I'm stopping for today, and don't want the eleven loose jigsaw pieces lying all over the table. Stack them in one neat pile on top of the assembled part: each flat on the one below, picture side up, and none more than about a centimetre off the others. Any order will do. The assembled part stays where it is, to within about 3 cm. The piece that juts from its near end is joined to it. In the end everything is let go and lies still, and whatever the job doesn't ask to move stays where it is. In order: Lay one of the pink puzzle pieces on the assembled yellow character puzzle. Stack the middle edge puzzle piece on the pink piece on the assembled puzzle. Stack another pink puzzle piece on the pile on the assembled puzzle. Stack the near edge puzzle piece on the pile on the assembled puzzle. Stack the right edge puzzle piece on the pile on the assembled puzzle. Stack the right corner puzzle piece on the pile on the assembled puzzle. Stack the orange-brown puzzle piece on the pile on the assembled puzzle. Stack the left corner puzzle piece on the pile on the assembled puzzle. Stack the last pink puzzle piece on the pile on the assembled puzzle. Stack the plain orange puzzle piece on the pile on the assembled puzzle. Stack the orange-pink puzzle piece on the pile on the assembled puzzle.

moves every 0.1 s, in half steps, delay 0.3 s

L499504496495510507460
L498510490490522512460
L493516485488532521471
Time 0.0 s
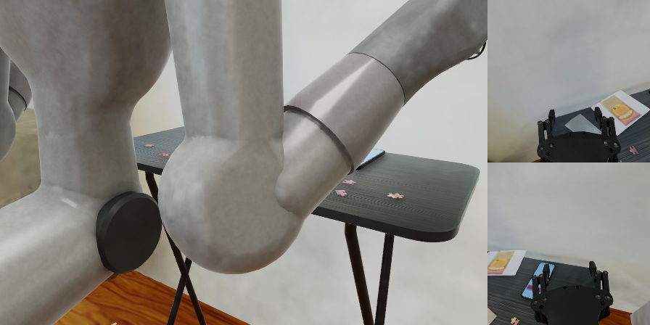C516 R582503427530526592595503468071e503531335 L453502520573527563565502424070e390531418

L490526482485538526490
L489534476488540529500
L488540472490542531500
L488544470490542531500e410406560
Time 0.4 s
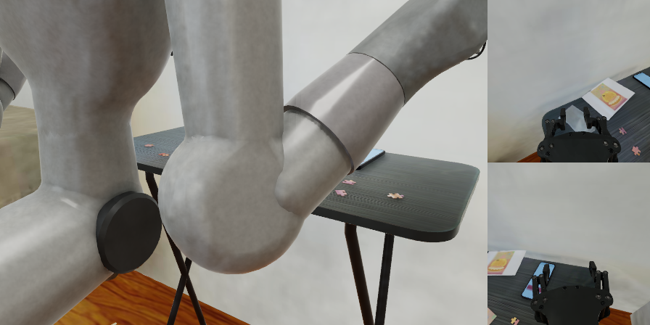C516 R582503427530526592595503468071e503531335 L453505517580539546549501413031e379526426

L486544470492542532500e419396560
L482552471497540535500
L485546468497542533500
L488544472501542533500e475406558
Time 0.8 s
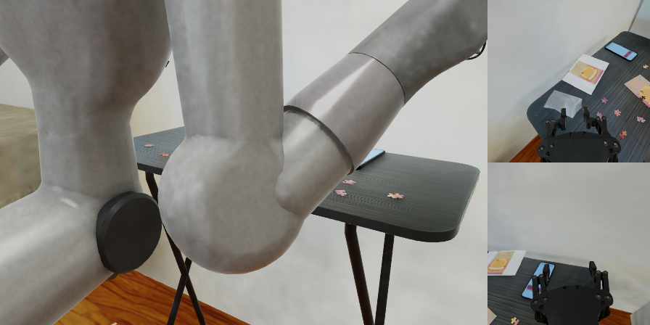C516 R582503427530526592595503468071e503531335 L452513511580558517520501402030e363510439

L487544476503542534500e485410556
L482546475507542535500
L486542474509542531500
L489542476510542529500
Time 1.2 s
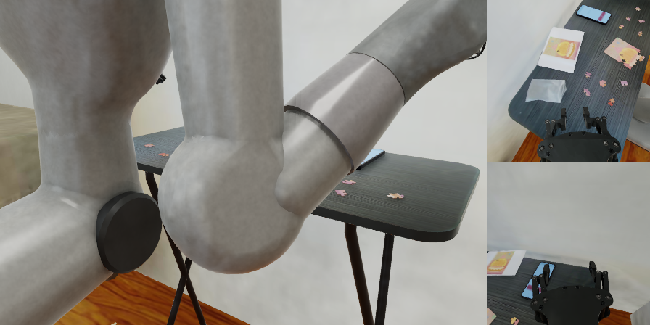C516 R582503427530526592595503468071e503531335 L449523503566575493488501401030e356493450

L487542478512542530500
L488540482516542529500
L488540482518542527500
L492542481519542525500
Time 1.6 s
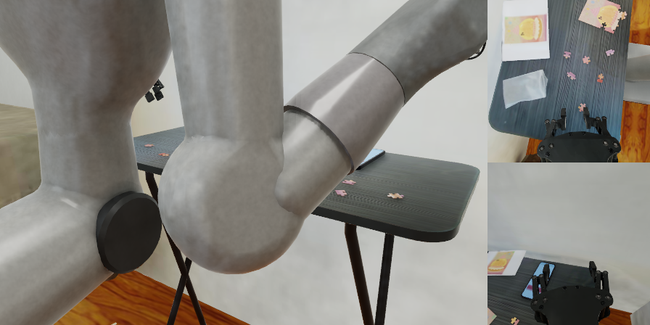C516 R582503427530526592595503468071e503531335 L447533497543588481458501409030e358479460

L494544483519542525500
L497544484521544522500
L498540488523544520500
L499532488520536516500
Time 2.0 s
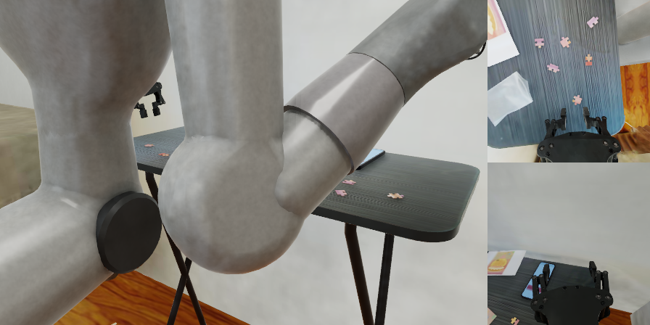C516 R582503427530526592595503468071e503531335 L444543494519597485433502426030e363472466

L500526492517530513500
L501516496512520508500
L501510496505512503500e508482507
L499504496e503480505
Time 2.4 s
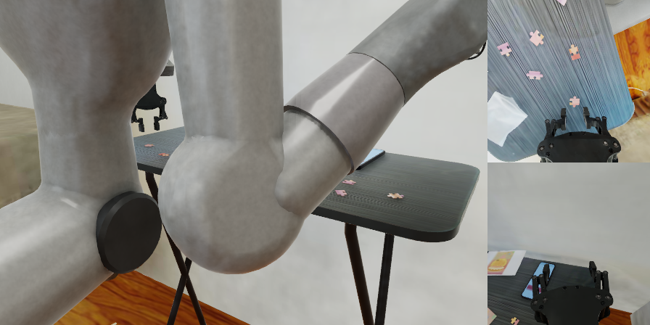C516 R582503427530526592595503468071e503531335 L443551492503600497415501448030e368471470

hold
hold
hold
hold
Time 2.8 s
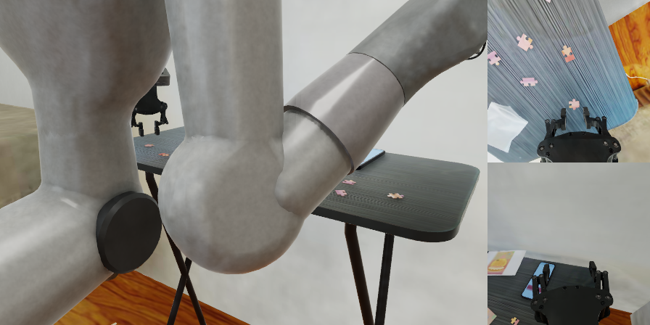C516 R582503427530526592595503468071e503531335 L443552491501600501411501455030e369469471

L498512502
L498522502
L494530501
L496530499
L496526499e509490506
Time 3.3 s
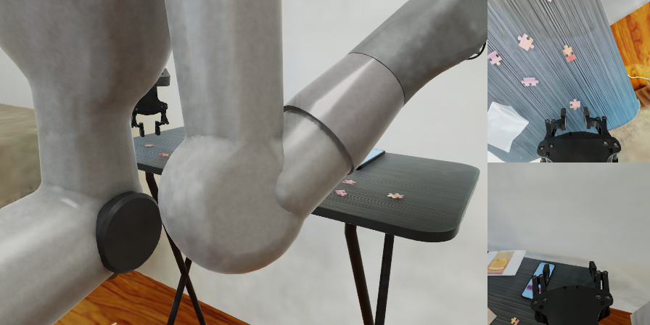C516 R582503427530526592595503468071e503531335 L443553492501600501411502455030e369469471

L498522498e510486508
L499512504
L502506502
L502504500
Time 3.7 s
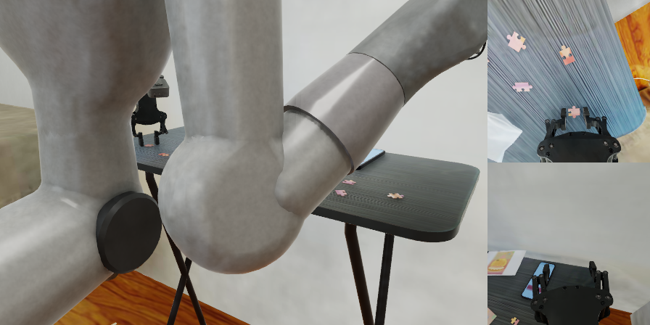C516 R582503427530526592595503468071e503531335 L443559491501600501411501455030e370469471

L502506500
L500506500e505490505
L500504498e505488505
hold
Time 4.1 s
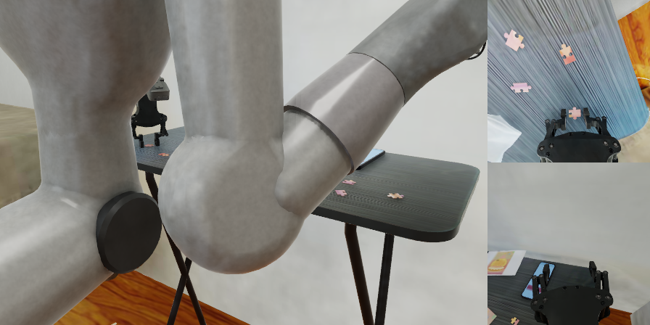C516 R582503427530526592595503468071e503531335 L443560492501600501411501455030e371468472

hold
hold
hold
hold
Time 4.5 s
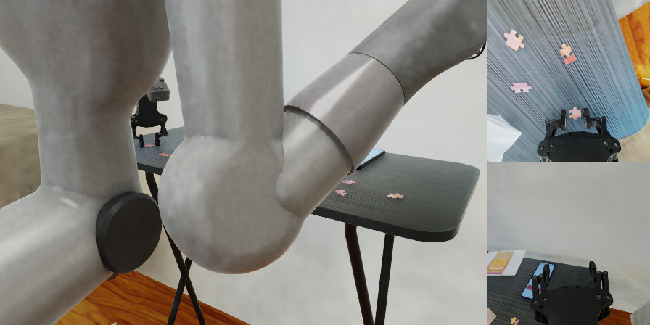C516 R582503427530526592595503468071e503531335 L443560492501600501411501455030e371467472

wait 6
L500504500500500500492
L500506500500500500492
L500506498500500502484
L500504498500500502488
L500494500500500500493
L498484500500500500494e500478502
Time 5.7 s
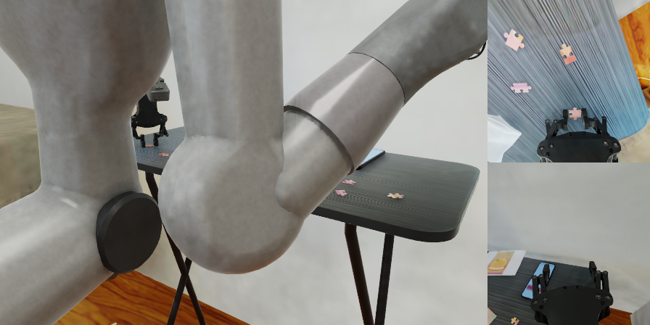C516 R582503427530526592595503468071e503531335 L443560492501600501411501455022e371467472

L498486500500500500494e500478502
L501494504502500500494
L500500500500500500504
hold
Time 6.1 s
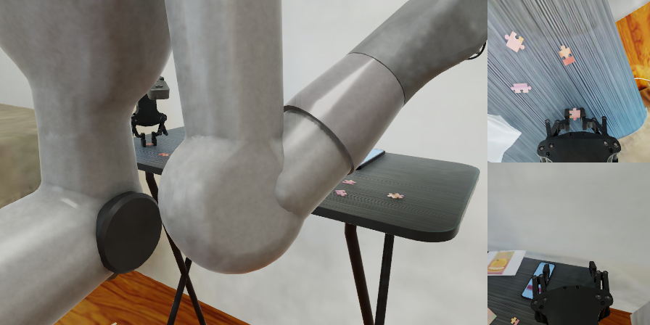C516 R582503427530526592595503468071e503531335 L443559491501600501411501455018e371465472

hold
L516492487500504500500
L532484475500508500500
L563482452500512500500
L584484435500512500500
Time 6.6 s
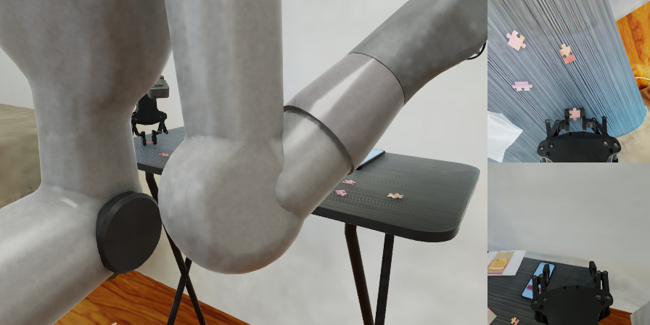C516 R582503427530526592595503468071e503531335 L443559491501600501411501455018e372464473

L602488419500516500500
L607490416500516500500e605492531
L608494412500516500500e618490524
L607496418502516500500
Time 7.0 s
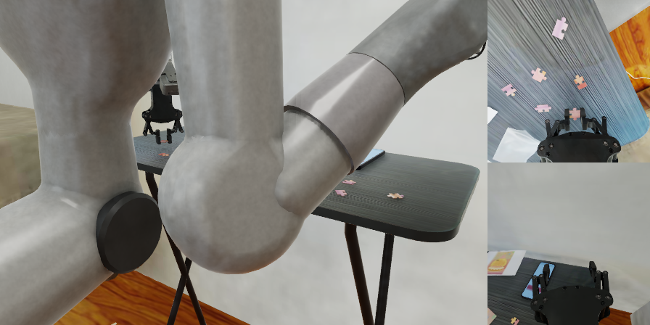C516 R582503427530526592595503468071e503531335 L456556481501600501408501461018e382464477

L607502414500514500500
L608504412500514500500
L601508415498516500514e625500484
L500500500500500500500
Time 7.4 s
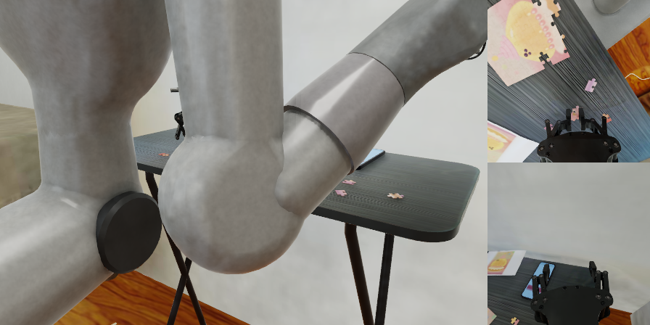C516 R582503427530526592595503468071e503531335 L478555464501600501404501471013e404463481

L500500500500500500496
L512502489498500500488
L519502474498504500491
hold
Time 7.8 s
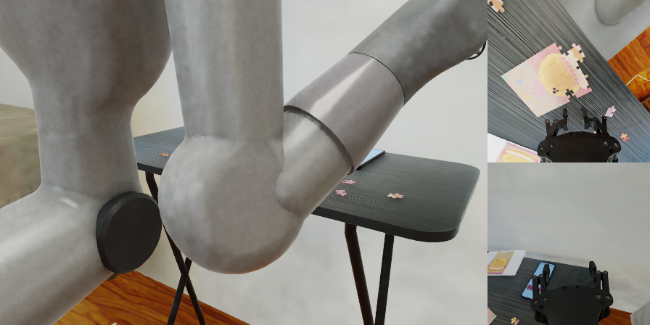C516 R582503427530526592595503468071e503531335 L489555455501600501403501476023e419463480

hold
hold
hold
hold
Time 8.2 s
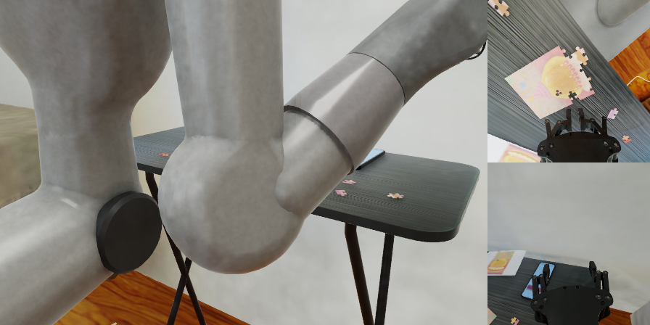C516 R582503427530526592595503468071e503531335 L491555452501600500403501476013e420464480

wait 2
L488492511500498500517
L474484524500494500517
L447488550502490500511
L428496566502488500500e418468507
L428506566502488500500e423470504
L439510560502490500500
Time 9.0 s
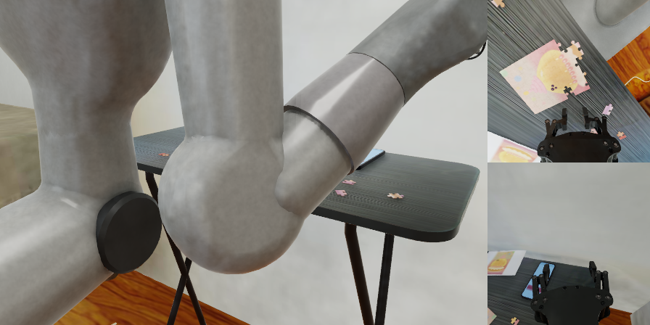C516 R582503427530526592595503468071e503531335 L487554455500600500404500474028e416462480

L459514537500492500500
L476516521
L489510508
L495506505e500492500
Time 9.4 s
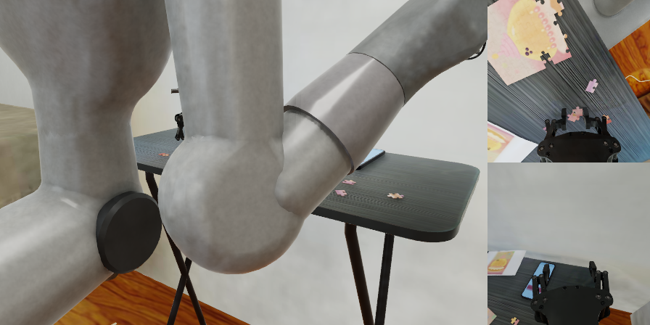C516 R582503427530526592595503468071e503531335 L474555467500600500406500466029e403459481

Le502490500
hold
hold
hold
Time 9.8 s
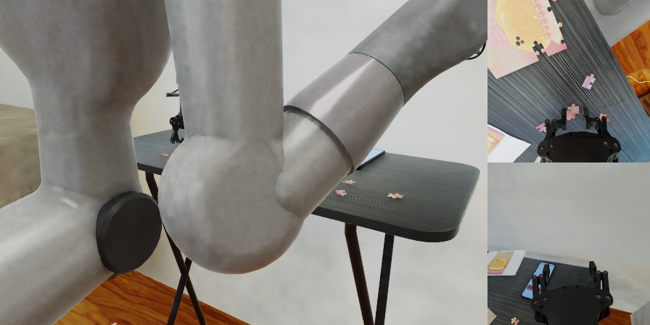C516 R582503427530526592595503468071e503531335 L472557469500600500406500465029e401459481

L502508502514504497500
L502516500525508495500
L498516492516508499500
L497514495
L500510500500500500493
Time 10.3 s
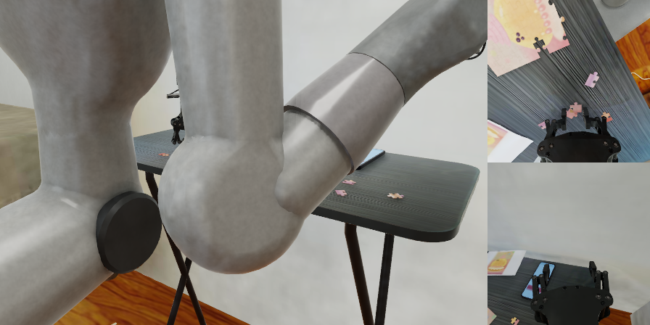C516 R582503427530526592595503468071e503531335 L472558470502600507406504467029e402458481

L498506498500500500493
L498506498500500500485
L498506498500500500489
L498496500498500500493
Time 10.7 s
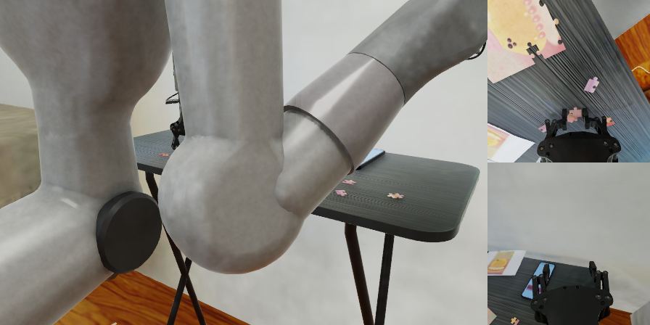C516 R582503427530526592595503468071e503531335 L472560469503599512405506469025e403459481

L498486500498500500494
L498488500500498500495
L502492500502500500495
L500498500500500500504
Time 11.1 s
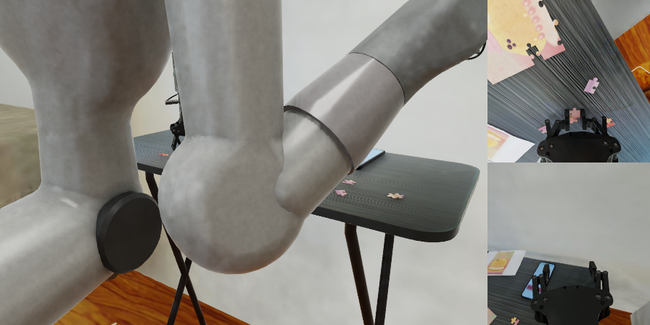C516 R582503427530526592595503468071e503531335 L472560469503599511405506470018e403459481

hold
hold
L512490489498502500500
L525480481496504501500
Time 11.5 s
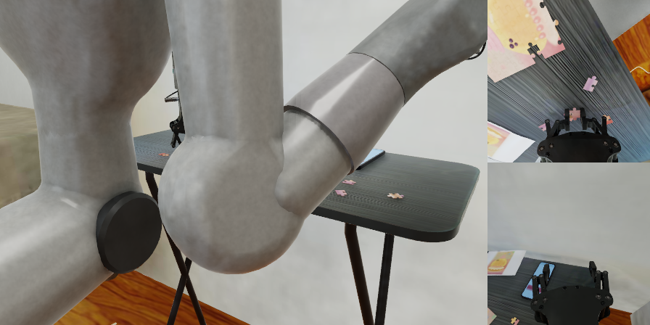C516 R582503427530526592595503468071e503531335 L472559469503599511405506469018e403458481

L551478461496508501500
L569482447494510501500
L582490434494512501500
L587498429494510501500
L583506429492510502500
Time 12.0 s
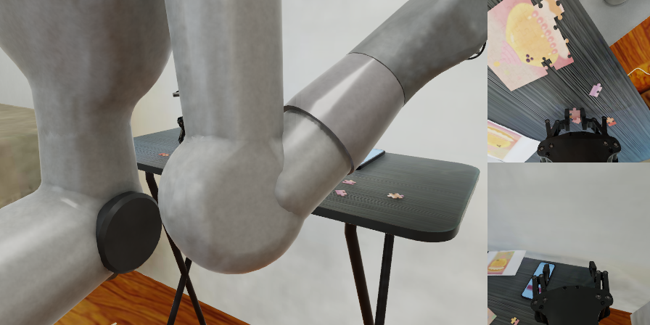C516 R582503427530526592595503468071e503531335 L479555463502600509404504472018e410457481

L576510435492510502500
L559516449494510501500e570506475
L543522460494508501500e555504478
L523520485
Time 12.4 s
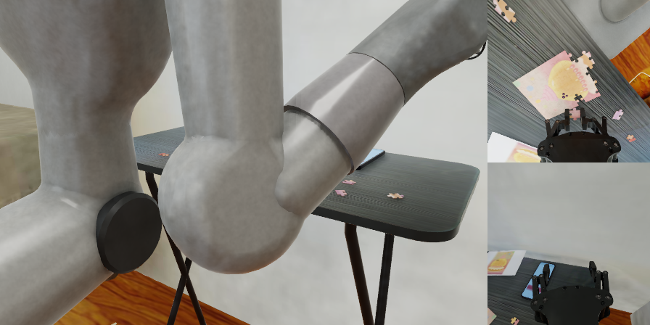C516 R582503427530526592595503468071e503531335 L496555450502600504402503479018e427460478

L509518492
L501510496
L500504498
hold
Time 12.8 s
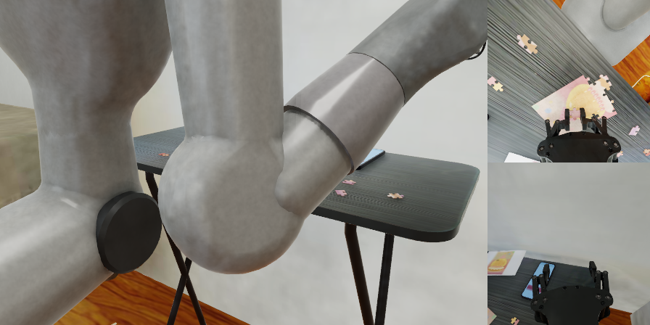C516 R582503427530526592595503468071e503531335 L503559444501600501401501483018e437461474

hold
L500502498500502500514
L500500498500502500512
L497492505500518500500
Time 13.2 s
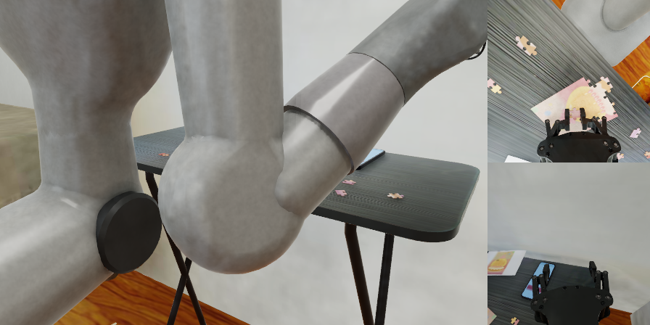C516 R582503427530526592595503468071e503531335 L503559443501600501401501483018e437462474

L494482509500534500495
L470474541500548500494
L450474566502560500500e448442517
L428480595502560502500e427444522
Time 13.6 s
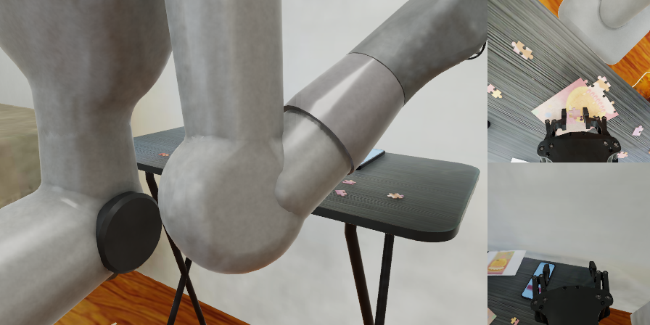C516 R582503427530526592595503468071e503531335 L503559443501600500400501493028e436460474

L418484607502562502500
L414494614502560500500
L415498610500560500500
L417504601500560500500
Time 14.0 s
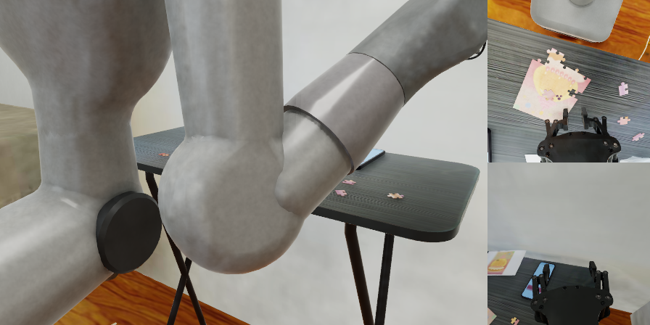C516 R582503427530526592595503468071e503531335 L492555457501600500407501537023e426452477

L424508596500560500500
L440510572500550502500e438528505
L452512553500540502500e451534502
L475512526498524498500
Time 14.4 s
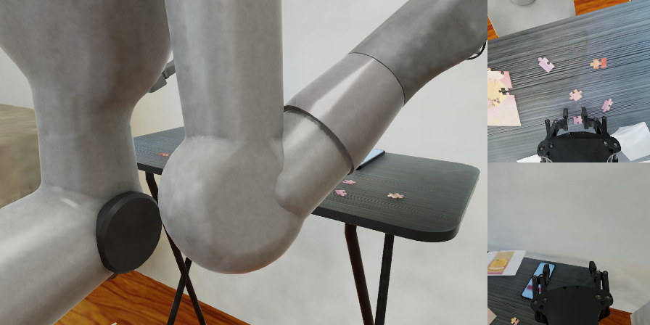C516 R582503427530526592595503468071e503531335 L475555479502600500435501576023e409449480

L485512515498510498500
L495506505
Le504492499
Le506490499
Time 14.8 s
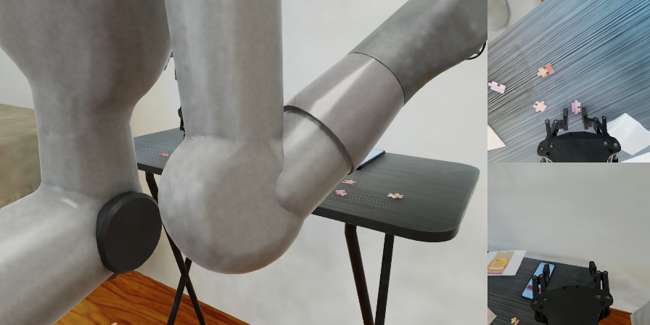C516 R582503427530526592595503468071e503531335 L467557489501600500456500590023e400454481

hold
hold
hold
L500508500
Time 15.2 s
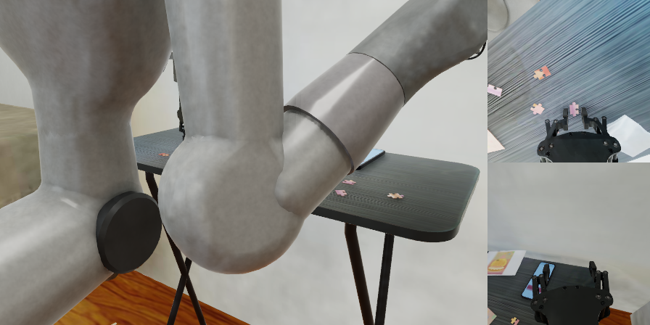C516 R582503427530526592595503468071e503531335 L466558489501600500457501590023e400454481

L498516498500502500500
L497518496
L500514498e516492501
L500510500500500500493e516486501
L499504504500500502494
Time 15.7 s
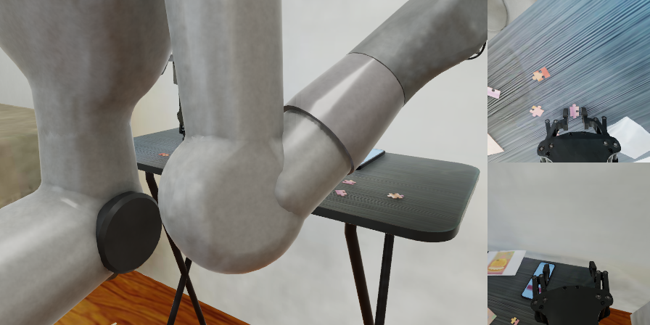C516 R582503427530526592595503468071e503531335 L466559489501600500458501591023e400454481

L498504502500500502488
L498504498500500500491
L498496498500500500494
L496486501
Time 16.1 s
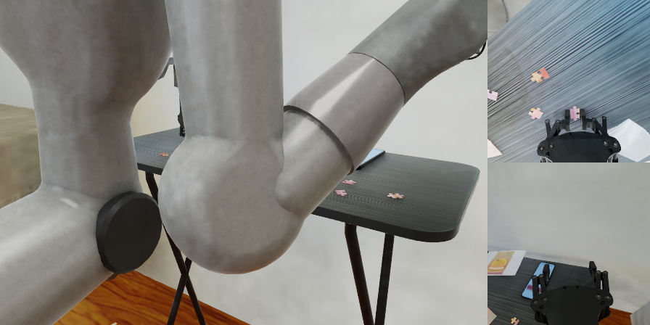C516 R582503427530526592595503468071e503531335 L466561489501600499458501591016e402453481

L498488502
L498494502
L498498500500500500504
hold
